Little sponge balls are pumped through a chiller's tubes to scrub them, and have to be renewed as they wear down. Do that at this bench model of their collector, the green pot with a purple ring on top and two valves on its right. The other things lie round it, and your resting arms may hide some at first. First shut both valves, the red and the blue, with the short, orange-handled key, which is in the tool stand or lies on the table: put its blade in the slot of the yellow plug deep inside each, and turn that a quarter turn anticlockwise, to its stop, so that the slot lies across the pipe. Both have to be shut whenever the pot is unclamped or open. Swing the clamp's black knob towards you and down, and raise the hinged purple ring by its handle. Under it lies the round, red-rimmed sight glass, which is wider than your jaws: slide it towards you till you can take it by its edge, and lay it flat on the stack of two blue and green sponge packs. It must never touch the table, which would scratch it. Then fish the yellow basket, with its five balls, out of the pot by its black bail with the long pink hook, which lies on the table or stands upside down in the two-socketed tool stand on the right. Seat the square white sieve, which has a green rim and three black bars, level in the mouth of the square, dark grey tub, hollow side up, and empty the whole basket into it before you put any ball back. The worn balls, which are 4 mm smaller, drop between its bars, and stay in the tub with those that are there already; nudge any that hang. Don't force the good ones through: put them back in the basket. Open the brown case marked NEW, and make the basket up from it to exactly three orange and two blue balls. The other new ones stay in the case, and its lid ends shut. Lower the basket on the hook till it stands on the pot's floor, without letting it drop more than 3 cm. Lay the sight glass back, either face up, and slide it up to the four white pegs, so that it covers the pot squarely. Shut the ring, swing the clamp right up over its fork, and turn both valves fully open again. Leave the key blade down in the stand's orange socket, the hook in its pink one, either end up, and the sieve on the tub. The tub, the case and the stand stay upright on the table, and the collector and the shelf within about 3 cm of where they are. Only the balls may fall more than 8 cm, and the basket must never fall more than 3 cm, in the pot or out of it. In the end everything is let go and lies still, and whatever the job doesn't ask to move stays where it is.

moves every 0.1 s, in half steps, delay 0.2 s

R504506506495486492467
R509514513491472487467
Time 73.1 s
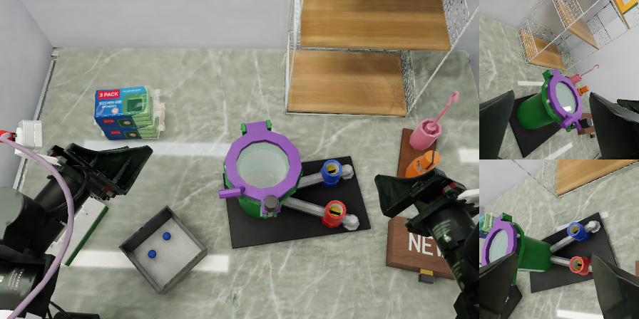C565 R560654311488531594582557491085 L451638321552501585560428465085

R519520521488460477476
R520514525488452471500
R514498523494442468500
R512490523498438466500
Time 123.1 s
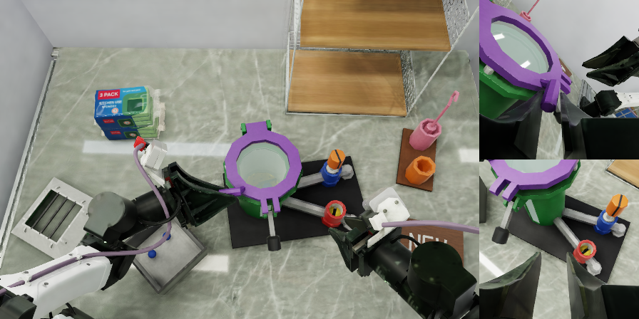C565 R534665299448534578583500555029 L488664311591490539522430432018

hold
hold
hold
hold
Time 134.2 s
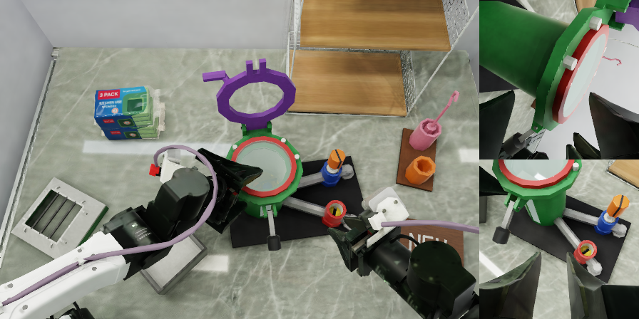C565 R534665299448535578583500555029 L496674319552554566533416543084

L498506500
L498504500
L498506500
L498504500
L498504500
L496504500
L496504500
L496504500
L500508502502500498500
L504512504504500496500
L506522502504500496500
L504534500
L500542496
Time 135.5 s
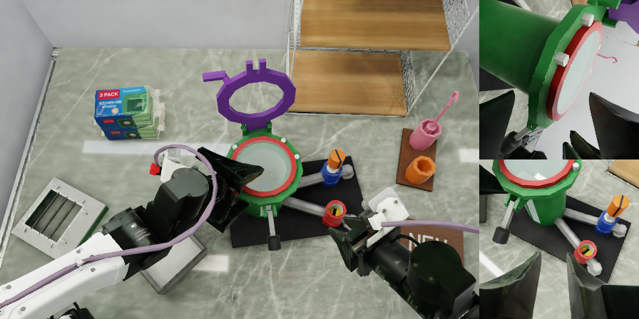C565 R534665299448535578583500555029 L497673319553552567531415542084

L498546494
L496544494
L496544494
L495548492494500506500
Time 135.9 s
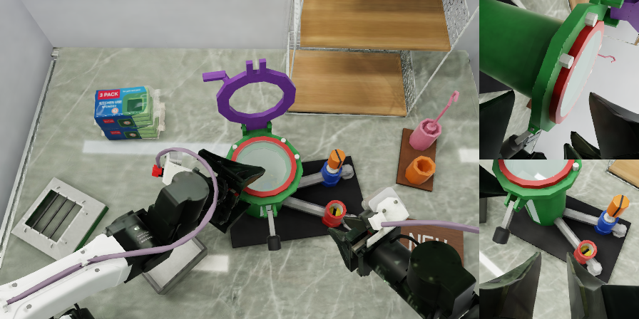C565 R534665299448535578583500555029 L497674319554550567530414541084

L495548492494500506500
L495544492494500506500
L494538494496500504500
L494536494496500504500
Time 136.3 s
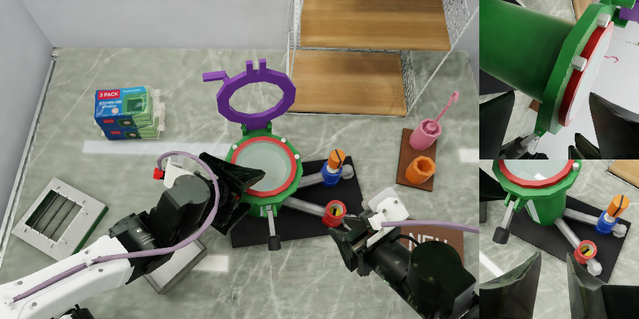C565 R534665299448535578583500555029 L497677318554551567530414541084

L494532496
L494532496496500504500
L494532496496500504500
L494530496496500504500
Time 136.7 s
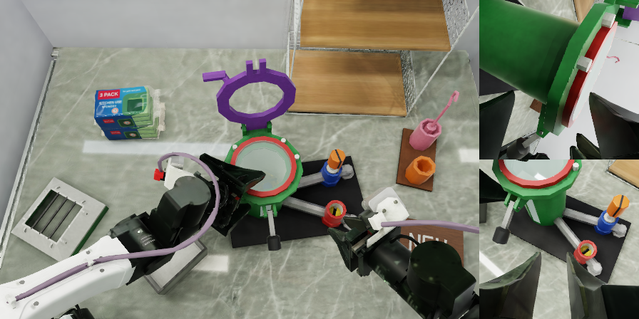C565 R534665299448535578583500555029 L497678318554551567530414541084

L494526494496500506500
L492526495494500506500
L492526495495500508500
L491524493493500509500
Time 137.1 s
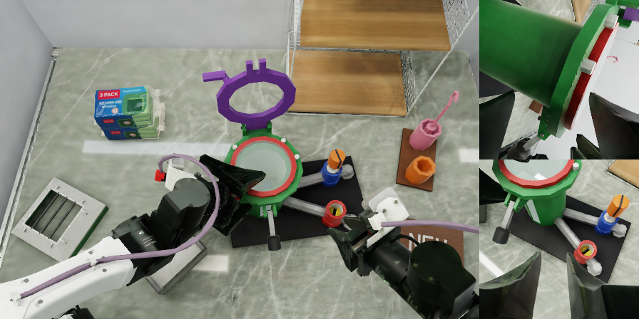C565 R534665299448535578583500555029 L498678318555549568529413540084

L491524493493500509500
L491524493493500509500
L491524493493500509500
L489526481495498510500
L488524471495496510500
L489524457495496510500
L490524443495498510500
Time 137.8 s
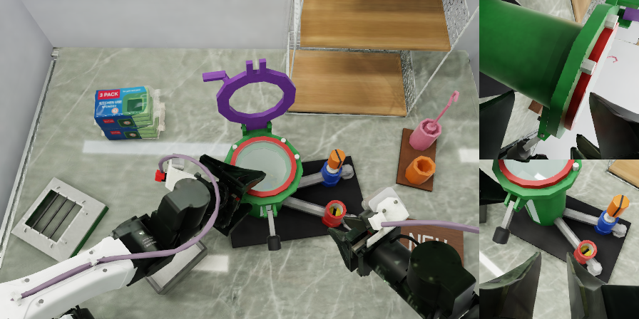C565 R534665299448535578583500555029 L498678318554549568528413540085

L494524434495502510500
L496524432493502511500
L502522432492506507500
L505520428490510505500
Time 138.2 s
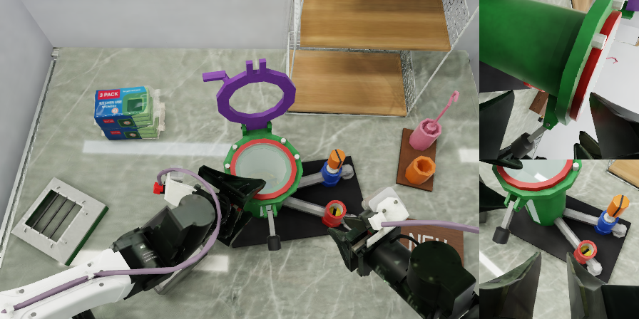C565 R534665299448535578583500555029 L498678313551548571527412540085

L502522440490510507500
L499524452491510509500
L492524464489510511500
L488524469489510513500
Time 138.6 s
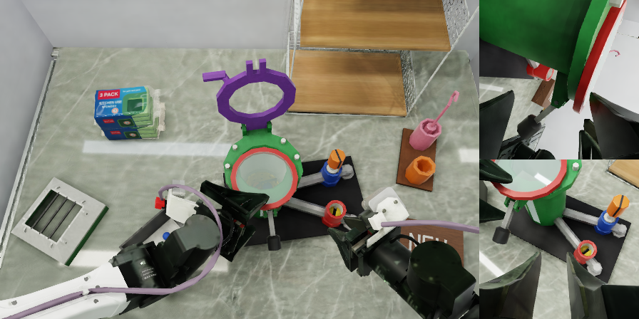C565 R534665299448535578583500555029 L499678307551548571527412540085

L488510471489510513500
L490494473489510513500
L497472480493510509500
L503452486496510504500
